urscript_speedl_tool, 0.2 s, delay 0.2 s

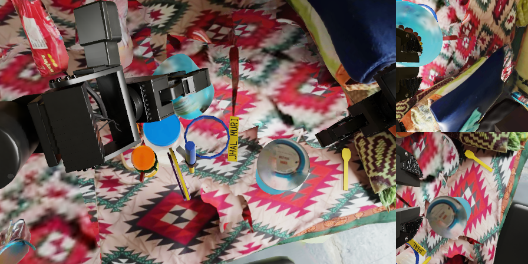R 253 619 232, -16 98 10, -87 -9 -49, 31. L -7 518 290, 51 62 59, 84 -51 -19, 6. Camera 865, 0 94 35, 100 0 0

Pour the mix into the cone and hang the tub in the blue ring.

speedl(in_tool([0.018, -0.027, 0.037, 0.08, 0.05, 0.16]), a=5) # right
rq_move(157) # right
speedl(in_tool([0.021, 0.020, 0.036, 0.09, 0.02, -0.19]), a=5) # left
rq_move(255) # left
